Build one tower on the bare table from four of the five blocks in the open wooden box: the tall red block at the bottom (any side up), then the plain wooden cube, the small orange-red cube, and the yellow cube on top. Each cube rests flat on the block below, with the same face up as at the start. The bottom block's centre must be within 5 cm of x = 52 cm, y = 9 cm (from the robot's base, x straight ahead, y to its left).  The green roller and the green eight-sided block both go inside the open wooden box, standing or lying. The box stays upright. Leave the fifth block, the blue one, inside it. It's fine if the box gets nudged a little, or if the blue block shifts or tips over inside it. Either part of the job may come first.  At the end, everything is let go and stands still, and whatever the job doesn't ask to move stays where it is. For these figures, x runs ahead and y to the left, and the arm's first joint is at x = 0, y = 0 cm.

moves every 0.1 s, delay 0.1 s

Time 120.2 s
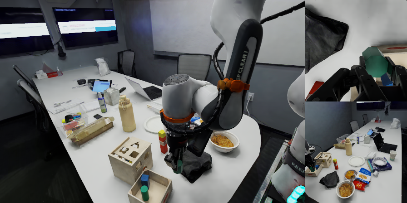C526 R512620352499600502442501418037e579463348

R455508486498498499490
R455513487
R453518489
R450522488
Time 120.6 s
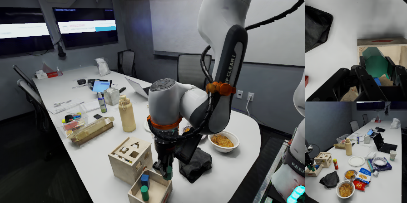C526 R502621347499600502445501417037e573467353

R459534491
R470544495
R481546500
R487545501e464535516
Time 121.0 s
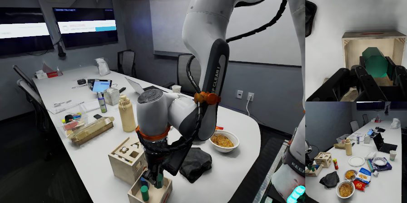C526 R494630344500600502445501417037e563475358

R487539501e469531511
R486533500
R486524499
R487520500
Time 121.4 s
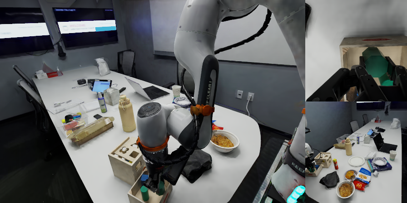C526 R494638344501600501444502417037e557480361

R488518500
R489518501
R489518500
R489518500
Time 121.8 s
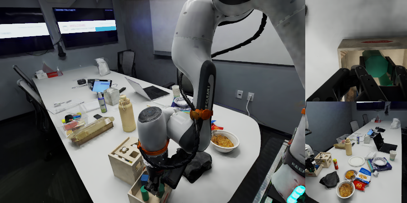C526 R494642344501600501444502417037e554483362

R489518500
R489516500
R489513500
R489511500
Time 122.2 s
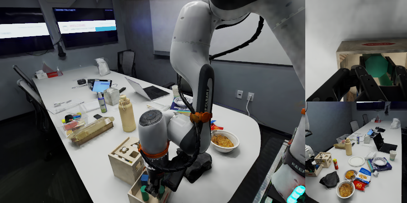C526 R494645344501600501444501417037e552485362

R489509501
R489508501
R491507500
R494506500
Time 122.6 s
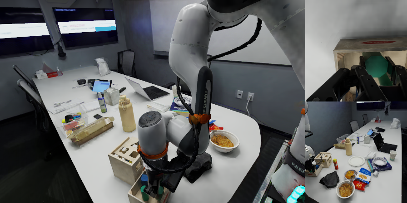C526 R493646344500600501444501417037e551487362

R497503499
R500501500
R501499500500499500514
R501498501500499500512
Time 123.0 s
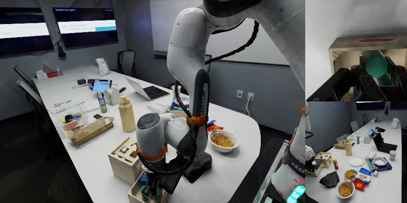C526 R492647344500600500444500417037e550488363

R501498501500499500512
R501498501500499500506
R501498501
R501498501
